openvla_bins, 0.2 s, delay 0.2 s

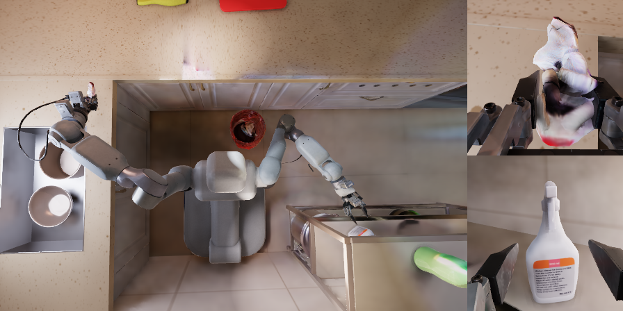R 666 335 1245, 51 86 0, -86 51 -8, 68. L -635 -265 1068, -15 -64 75, 99 -15 6, 34. Camera 1942, 4 -8 -100

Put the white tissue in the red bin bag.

128 128 128 128 128 128 172 152 129 129 128 128 143 68
